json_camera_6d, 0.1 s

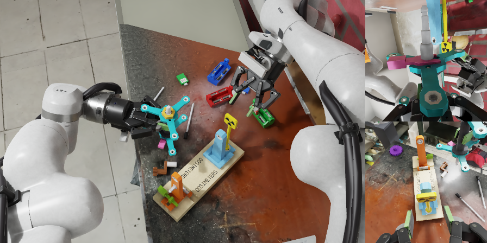R 162 -39 1179, -50 80 34, -72 -60 36, 56. L -40 5 1150, 96 23 -14, 27 -82 50, 22. Camera 1208, 0 -51 -86
{"right": {"position": [0.162, -0.039, 1.179], "rotation": [-0.489, 0.067, -0.870, -0.717, -0.599, 0.356], "gripper": 0.056}, "left": {"position": [-0.040, 0.005, 1.150], "rotation": [0.001, 0.519, 0.855, 0.269, -0.823, 0.500], "gripper": 0.022}}

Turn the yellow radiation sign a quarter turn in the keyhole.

{"right": {"position": [0.162, -0.039, 1.180], "rotation": [-0.487, 0.070, -0.870, -0.718, -0.600, 0.353], "gripper": 0.056}, "left": {"position": [-0.040, 0.005, 1.150], "rotation": [0.002, 0.520, 0.854, 0.269, -0.823, 0.500], "gripper": 0.000}}
